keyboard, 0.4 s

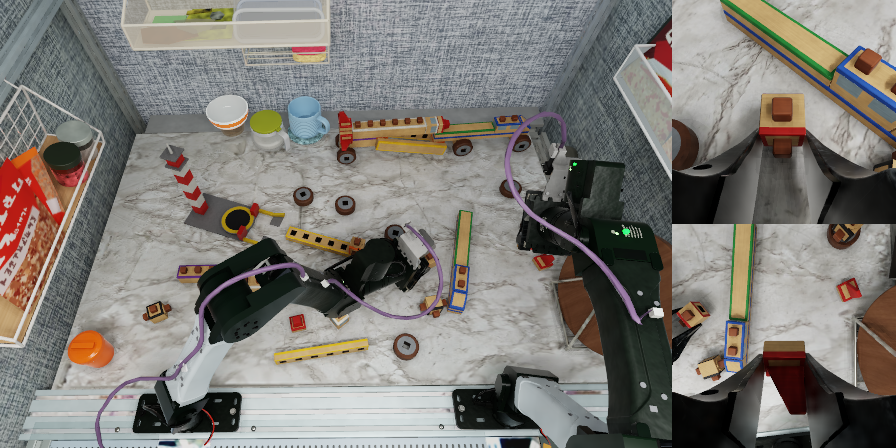R 340 647 378, 8 76 65, 99 1 -13, 32. L 176 824 417, 83 27 48, 50 1 -87, 32. Camera 859, -2 84 54, 100 2 0

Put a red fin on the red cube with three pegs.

R> a16 f9 w6 k4 e4 j6 x32 L> r1 x32
